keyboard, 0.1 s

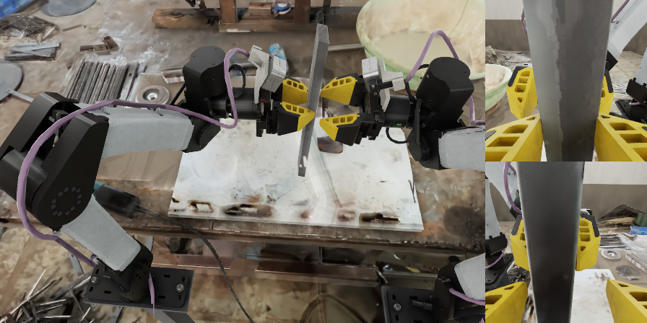R 121 454 432, -99 -1 14, 14 -5 99, 65. L 85 441 426, 100 2 -10, -10 -2 -100, 38. Camera 703, -5 82 58, 100 7 0

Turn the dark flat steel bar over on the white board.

R> d8 r1 w2 l2 L> f1 j2 x38
